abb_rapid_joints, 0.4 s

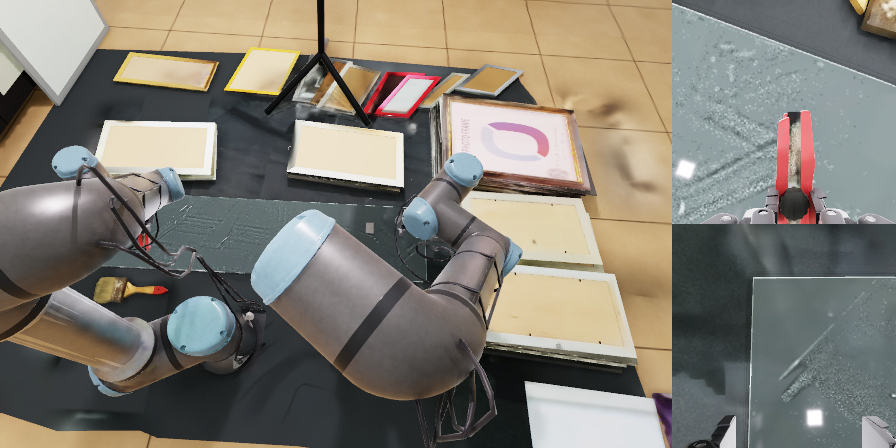R joints 52 -108 146 -124 -86 -37, 301 -266 56, 0 9 -100, 3 100 9, 88. L joints 116 -86 134 -139 -90 6, 292 509 25, 0 0 -100, -34 94 0, 24. Camera -142 -40 940, 46 0 -89, 4 -100 2
T_ROB_R: MoveAbsJ [51.7,-108.1,145.6,-124.5,-85.8,-36.8], vmax, fine, tool0;
T_ROB_R: g_MoveTo 87.6;
T_ROB_L: MoveAbsJ [116.2,-85.8,134.4,-138.6,-90.2,6.4], vmax, fine, tool0;
T_ROB_L: g_MoveTo 23.8;

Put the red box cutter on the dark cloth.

T_ROB_L: MoveAbsJ [117.8,-90.0,132.5,-132.5,-90.2,7.8], vmax, fine, tool0;
T_ROB_L: g_MoveTo 0.4;
